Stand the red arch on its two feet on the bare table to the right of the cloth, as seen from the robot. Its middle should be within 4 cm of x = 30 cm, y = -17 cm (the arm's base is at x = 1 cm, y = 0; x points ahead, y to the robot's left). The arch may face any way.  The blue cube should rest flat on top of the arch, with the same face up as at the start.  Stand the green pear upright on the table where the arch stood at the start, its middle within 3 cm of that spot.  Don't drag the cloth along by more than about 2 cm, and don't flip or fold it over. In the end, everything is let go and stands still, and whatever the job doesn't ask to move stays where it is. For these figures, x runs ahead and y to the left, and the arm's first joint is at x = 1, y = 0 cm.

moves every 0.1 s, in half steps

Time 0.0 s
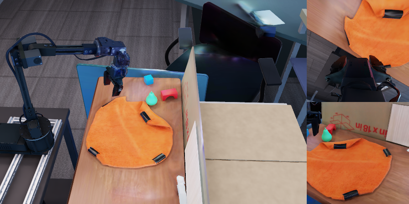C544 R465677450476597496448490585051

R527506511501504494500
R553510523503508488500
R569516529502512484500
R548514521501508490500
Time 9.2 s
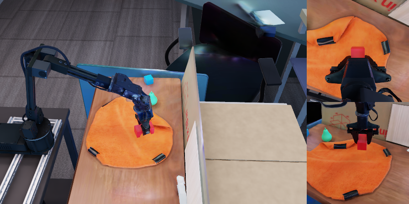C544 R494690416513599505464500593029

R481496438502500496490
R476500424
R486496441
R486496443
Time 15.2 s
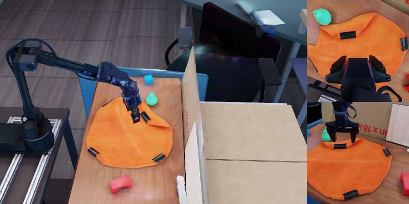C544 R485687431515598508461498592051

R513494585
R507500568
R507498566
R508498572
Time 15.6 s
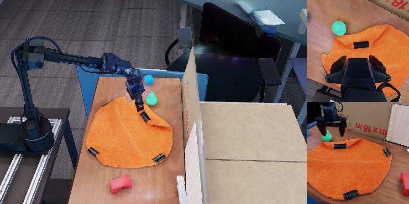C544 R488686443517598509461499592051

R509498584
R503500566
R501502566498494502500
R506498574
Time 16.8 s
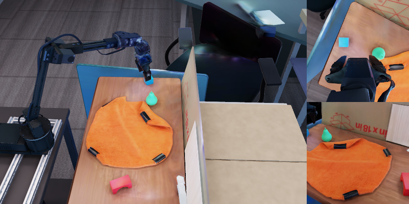C544 R494684479517598509459498591051

R504510554
R499510548
R498506536
R499512524
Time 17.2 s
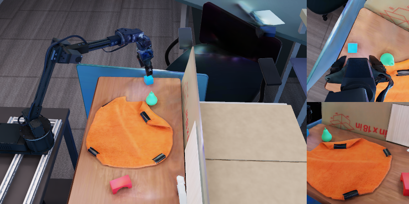C544 R495686487516598509459498591051

R498518518
R499516514
R499514512
R501514514
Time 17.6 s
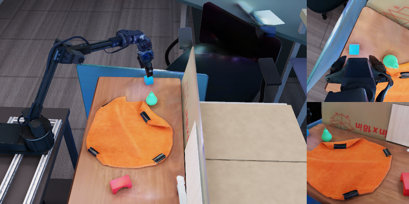C544 R495689488515599508458499591051

R501514514
R499510514
R497506510
R499500508
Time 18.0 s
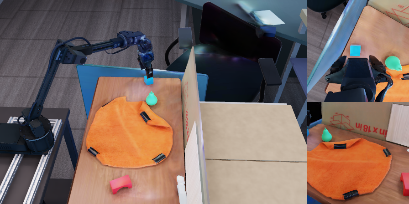C544 R495691489514599508458499591051

R501500506
R501500506
R499500506
R499498506
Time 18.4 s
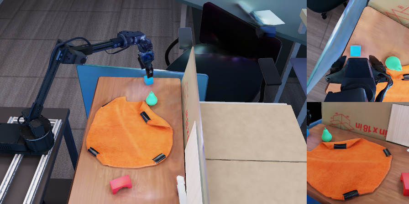C544 R495690490515599508459499591051

R498500504
hold
hold
hold
R500522502
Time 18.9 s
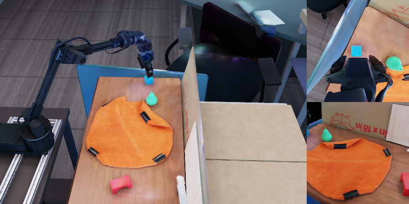C544 R495691490515599508459499591051

R502538504500502500500
R502544502
R500540500498504502500
R496528498
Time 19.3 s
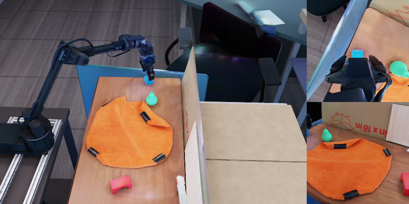C544 R497696491516598509461499592051

R496524498
R500522498
R500524496
R500524496
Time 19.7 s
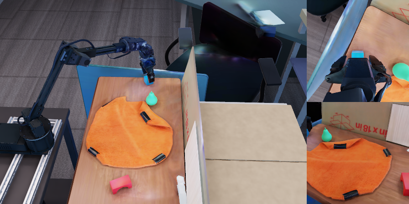C544 R497699492516598509461499592051

R500522496
R498522498
R500520496
R498514496
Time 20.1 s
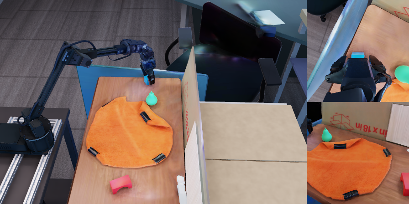C544 R497701492516598508461499592051

R498510496
R498506496
R498506496
R498506496
R498506496
R498504496
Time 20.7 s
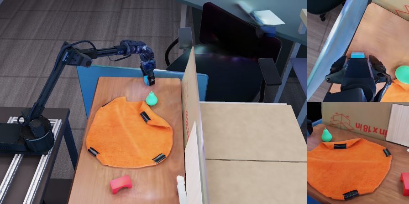C544 R497702492516598508461499592051

R500502496
R502500498
hold
R500500500500500500465
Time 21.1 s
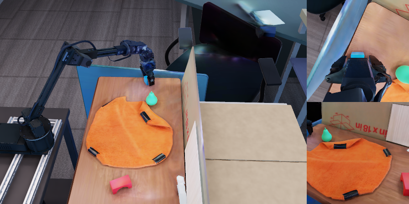C544 R497703492516598508461499592045

R500500498500500500465
R500500500500500500478
R500498500500500500489
R498500500500500500489
R498500500500500500489
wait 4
R482464484
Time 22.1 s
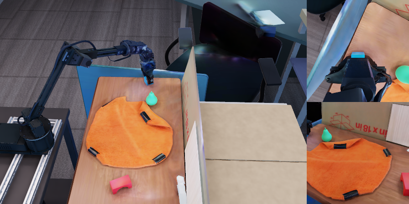C544 R496703491515599508461499592027

R465426470
R460416450
R471414437
R478442426
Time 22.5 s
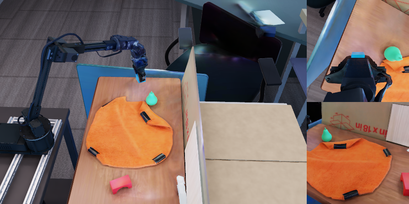C544 R489692482515599507460500592028

R490462421
R496472420
R502478447
R503482449
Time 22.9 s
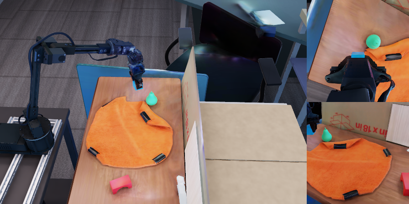C544 R487689469514599505460501592028

R499488438
R496490422
R502486445
R504486445504504498490
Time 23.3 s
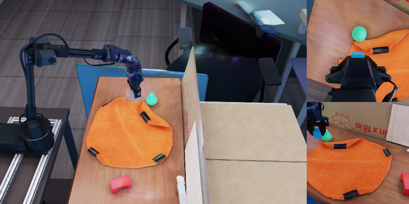C544 R486689457514599505460501592028

R499490438
R498492422
R502488443
R502488443504504496490
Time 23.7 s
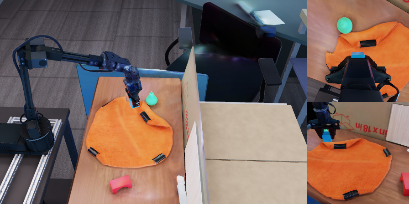C544 R485689445514599505459501591028

R499490436
R498490422
R502490443502506496490
R502490443502506496490
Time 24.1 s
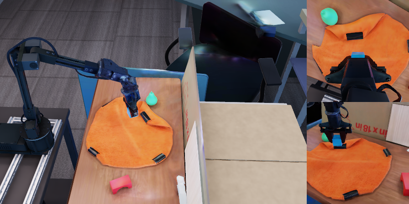C544 R484689434514599506459500591028

R499492434
R497492420
R500492442
R498492444
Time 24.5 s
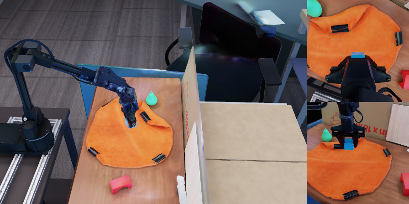C544 R483688422514599506460500591028

R497492434
R497492420
R498494442
R496492442
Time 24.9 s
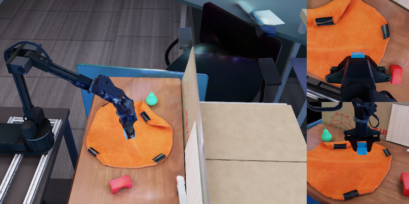C544 R482688411515599506460501592028

R495494434
R493494418
R494496440
R498494440
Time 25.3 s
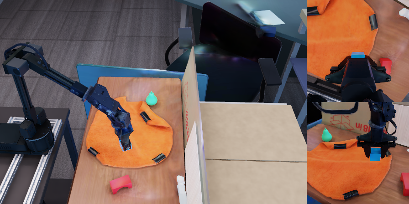C544 R480688399515599505460501592028

R499494432
R497494420
R496498442
R496498448
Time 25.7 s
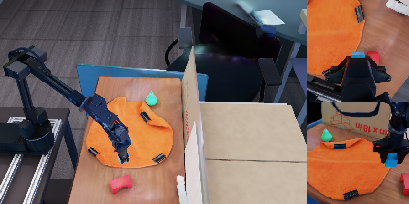C544 R479688388515599505460501592028

R499498452
R499498450
R497498456
R500496464
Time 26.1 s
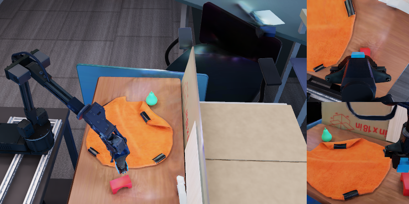C544 R478688380515599505461501592028

R501496474
R502500480
R502502484
R504504483
